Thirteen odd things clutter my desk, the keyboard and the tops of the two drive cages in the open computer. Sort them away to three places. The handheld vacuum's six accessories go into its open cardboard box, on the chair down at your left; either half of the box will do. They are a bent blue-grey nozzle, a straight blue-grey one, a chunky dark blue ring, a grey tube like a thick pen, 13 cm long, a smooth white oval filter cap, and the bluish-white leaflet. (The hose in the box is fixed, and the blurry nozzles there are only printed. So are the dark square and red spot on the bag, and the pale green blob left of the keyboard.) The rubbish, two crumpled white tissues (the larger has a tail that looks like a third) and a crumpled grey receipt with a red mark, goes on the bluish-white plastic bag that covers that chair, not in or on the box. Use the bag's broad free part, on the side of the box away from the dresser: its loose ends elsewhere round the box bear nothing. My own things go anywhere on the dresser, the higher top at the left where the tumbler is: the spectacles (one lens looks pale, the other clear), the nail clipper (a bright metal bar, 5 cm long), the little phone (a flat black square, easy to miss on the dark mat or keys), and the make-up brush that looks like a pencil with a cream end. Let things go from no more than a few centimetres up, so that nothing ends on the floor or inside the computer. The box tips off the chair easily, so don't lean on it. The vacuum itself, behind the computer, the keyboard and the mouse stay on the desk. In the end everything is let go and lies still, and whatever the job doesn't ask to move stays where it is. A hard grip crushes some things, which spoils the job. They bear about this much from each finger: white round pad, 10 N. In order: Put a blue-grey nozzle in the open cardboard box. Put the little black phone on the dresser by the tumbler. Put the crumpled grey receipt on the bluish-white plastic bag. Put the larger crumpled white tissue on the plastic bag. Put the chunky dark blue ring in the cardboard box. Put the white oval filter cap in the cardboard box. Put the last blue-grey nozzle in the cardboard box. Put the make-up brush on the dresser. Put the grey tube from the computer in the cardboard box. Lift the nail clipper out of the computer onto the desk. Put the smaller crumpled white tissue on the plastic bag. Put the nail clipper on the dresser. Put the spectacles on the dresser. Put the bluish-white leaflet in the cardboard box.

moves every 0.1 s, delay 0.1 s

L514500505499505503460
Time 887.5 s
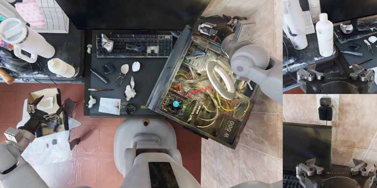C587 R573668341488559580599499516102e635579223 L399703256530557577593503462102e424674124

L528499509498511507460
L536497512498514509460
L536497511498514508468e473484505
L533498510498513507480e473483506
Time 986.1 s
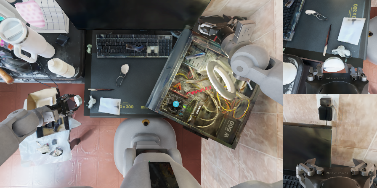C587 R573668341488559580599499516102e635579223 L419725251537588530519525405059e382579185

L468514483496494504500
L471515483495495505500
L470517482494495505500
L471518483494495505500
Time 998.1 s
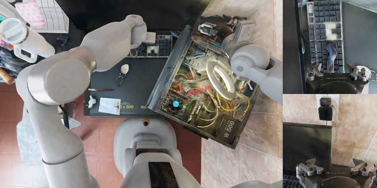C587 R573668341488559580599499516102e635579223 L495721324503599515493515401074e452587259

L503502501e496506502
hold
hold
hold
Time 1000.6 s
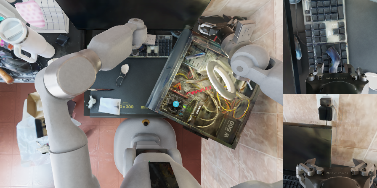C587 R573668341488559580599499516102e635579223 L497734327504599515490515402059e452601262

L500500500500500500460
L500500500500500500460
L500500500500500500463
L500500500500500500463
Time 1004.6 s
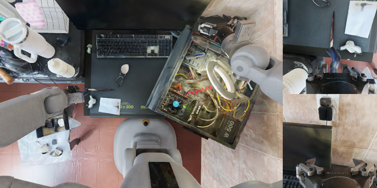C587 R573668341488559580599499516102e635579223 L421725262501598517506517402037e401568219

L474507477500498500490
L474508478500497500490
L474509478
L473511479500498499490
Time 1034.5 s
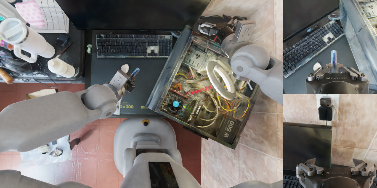C587 R573668341488559580599499516102e635579223 L492691281531585543578504437016e405567224

L469513489499493500490
L468513490499492500490
L469513490500492501490
L469512490500492501490
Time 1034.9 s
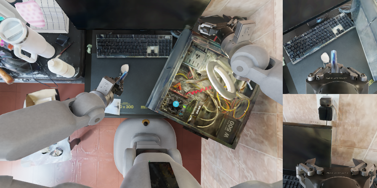C587 R573668341488559580599499516102e635579223 L478696278525585546584505445016e397571217

L469513489499492500490
L470513490500492500490
L470513490500492500490
L470513488499492500490
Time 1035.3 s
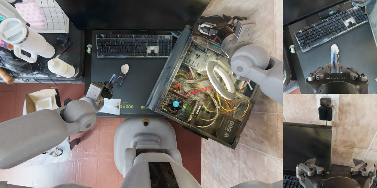C587 R573668341488559580599499516102e635579223 L465702274519585549589506455016e391575210

L470513489499492500490
L471514489500492500490
L470515488500491500490
L471514487499492500490
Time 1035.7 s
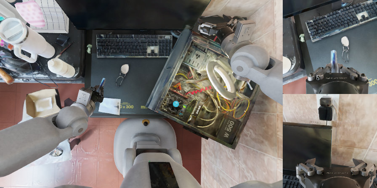C587 R573668341488559580599499516102e635579223 L452707270512586550594507465016e386578202

L472514488500492500490
L471515489500492500490
L471516487499492501490
L470515489500492501490
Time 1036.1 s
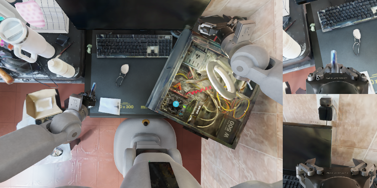C587 R573668341488559580599499516102e635579223 L440713265506586551597508476016e384579198

L470516488500492500490
L471517487500492500490
L472517487500495500490
L471517486
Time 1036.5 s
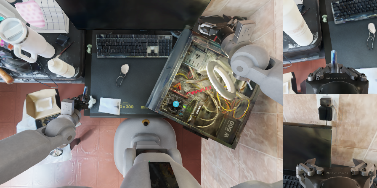C587 R573668341488559580599499516102e635579223 L429719260500586551599508485016e384578197

L469516487
L469517487500498501490
L470518485
L472518484500498500490
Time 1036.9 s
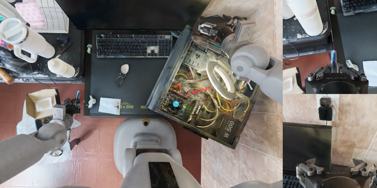C587 R573668341488559580599499516102e635579223 L417726255499586551599509487016e385578197

L472519484
L472520483499498500490
L472519484
L472519485500498500490
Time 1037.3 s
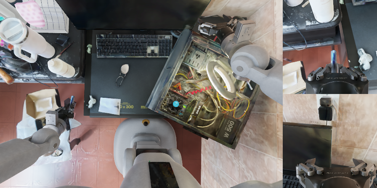C587 R573668341488559580599499516102e635579223 L407733249498586551599509488016e383580198

L472520483
L473520482500498500490
L473519483
L473520482500498501490
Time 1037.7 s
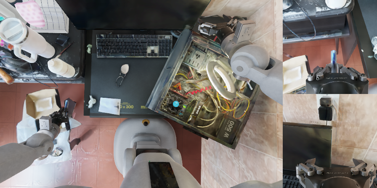C587 R573668341488559580599499516102e635579223 L396741243498586551599509490016e381585197

L474520482
L475520482500498500490
L473520482
L473520482
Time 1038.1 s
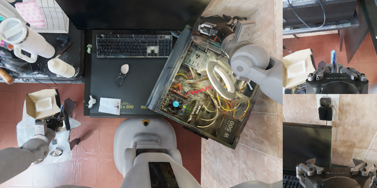C587 R573668341488559580599499516102e635579223 L386749236496586551599509492016e379592195

L473520482499498500490
L473520482
L473519483500498501490
L473519482
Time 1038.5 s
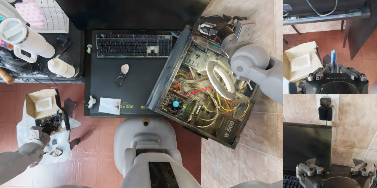C587 R573668341488559580599499516102e635579223 L376756229495586550599509494016e377599191

L474520481
L473520482500498500490
L473519482
L472519482
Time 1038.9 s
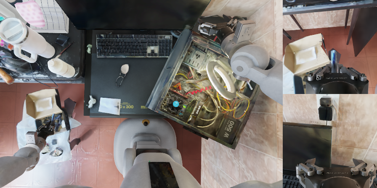C587 R573668341488559580599499516102e635579223 L367764222495586550600509495016e375607186

L472519482500499501490
L474521483500498501490
L475523485
L476524485
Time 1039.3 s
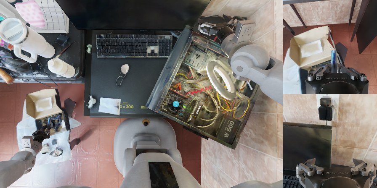C587 R573668341488559580599499516102e635579223 L358771216494586550600509497016e374614181

L479527489501499501490
L483530493
L486531493500498501490
L488532497
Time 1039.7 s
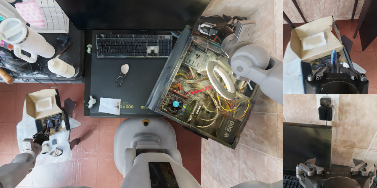C587 R573668341488559580599499516102e635579223 L350784209493586550600509498016e375629171

L493533501
L496532500
L495519500
L495515502
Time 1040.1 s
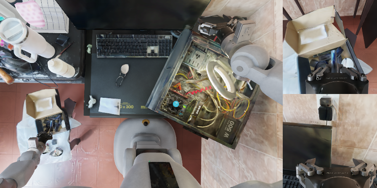C587 R573668341488559580599499516102e635579223 L349797209492586550599510499016e380643165

L498516502
L502517500
L500514500
L499511500
